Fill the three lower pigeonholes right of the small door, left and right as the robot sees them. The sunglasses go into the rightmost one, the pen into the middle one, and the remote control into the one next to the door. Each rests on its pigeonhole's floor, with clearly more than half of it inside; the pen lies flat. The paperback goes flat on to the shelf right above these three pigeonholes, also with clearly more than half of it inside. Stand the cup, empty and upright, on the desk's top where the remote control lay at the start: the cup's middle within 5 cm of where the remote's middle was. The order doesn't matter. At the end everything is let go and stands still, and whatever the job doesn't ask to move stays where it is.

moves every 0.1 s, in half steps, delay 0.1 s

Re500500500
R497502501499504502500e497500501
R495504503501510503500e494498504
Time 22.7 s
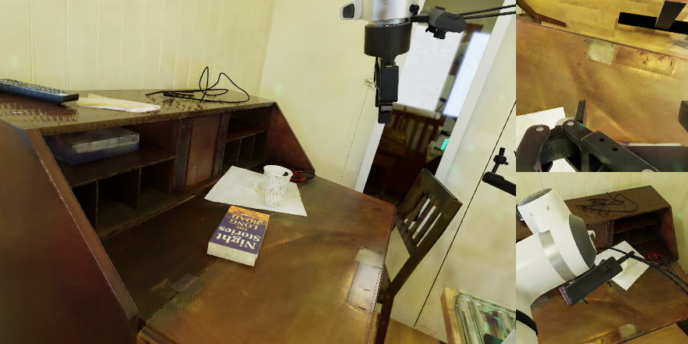C519 R561518409530594515478522405087e647445345

R490508505501516504500e491498508
R485512508502524507500e486498512
R477516512501530509500e481496515
R470518514501538511500e475496519
R466520514500544513500e472496522
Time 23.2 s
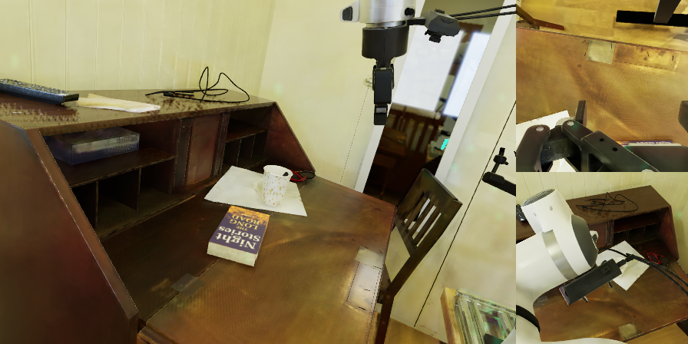C519 R560520410530594513467524409087e646445346

R460520519500548513500e467494525
R457520522501554515500e464494528
R453522523501558515500e459496531
R452524526502564513500e456496532
R449526528502568513500e453496535
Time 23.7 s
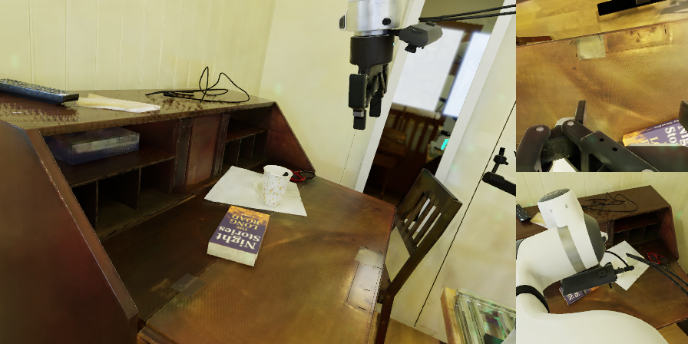C519 R556525414526596507438522425087e641444350

R448528532502572513500e450498537
R445530533503576511500e448500538
R446530537503580511500e445500539
R445532541503584509500e443502539
R446534544503586509500e443504540
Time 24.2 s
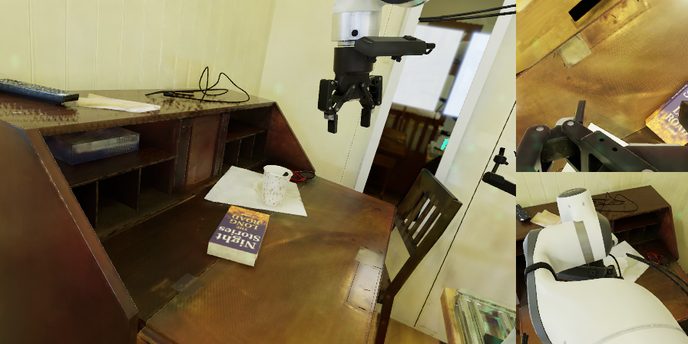C519 R548532420520598498407518467087e633444356

R447536548504588508500e441506540
R448536551504590506500e441508540
R449538553504592506500e439510539
R450538557505594504500e439512539
R453538561505596504500e440514537
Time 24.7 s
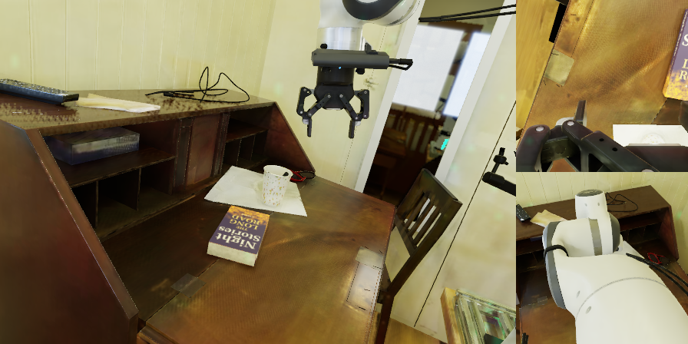C519 R543539428514599493402515516087e626445361

R456540564504596501500e440516537
R458540564504596501500e440516537
R461540569506596502500e440518535
R466540573506596502500e443520534
R470540574506596500500e443520532
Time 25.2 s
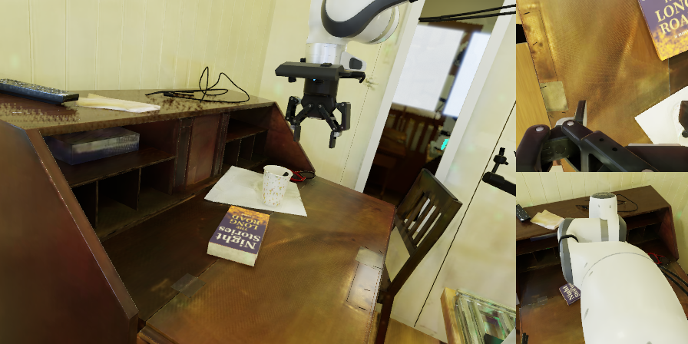C519 R538548440508599490433512573087e616448367

R472538573506594500500e444522530
R471536571506590500500e445524528
R472536569506588500500e447524527
R475534570506586500500e447524527
R480532569507584498500e450526526
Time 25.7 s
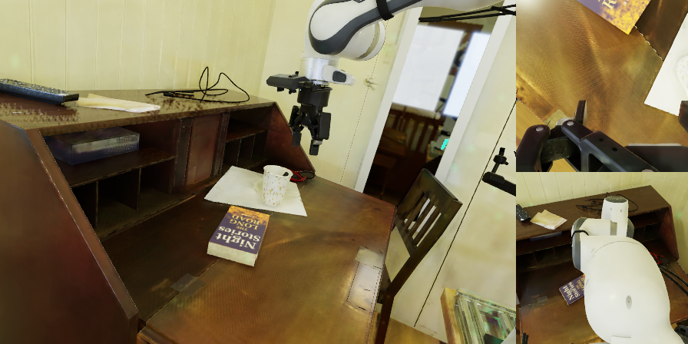C519 R536556452504600492481509598087e609451372

R482530570509580499500e452526525
R483528566508576501500e455526521
R484526564508572501500e458524520
R485522560508566501500e460524519
R486520556506562502500e461524517
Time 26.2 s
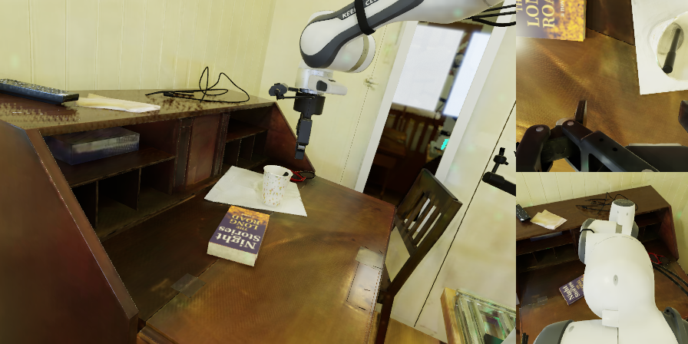C519 R536561462502600495522504597087e603454375

R487518553506558502500e463522516
R489516549506552502500e469520513
R488512544508546502500e471518512
R487510540506540502500e474516508
R487506534506534502500e477514507
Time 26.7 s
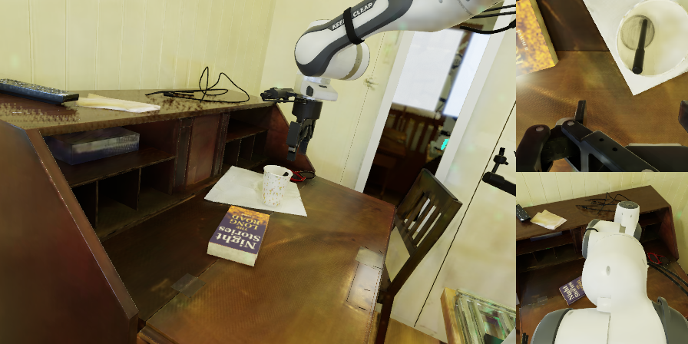C519 R537565469502600498550501587087e599457377

R487504527503526503500e481512507
R487502521503520503500e484510503
R486498517503512503500e489508503
R487496513503508503500
R486496510501506503500
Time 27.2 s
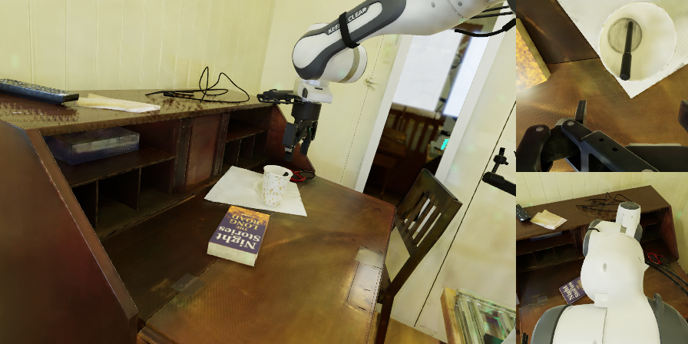C519 R536566471501600499558500582087e597458378

R487496508501506503500
R489496509501506503500
R489498507
R494498506
R496500505
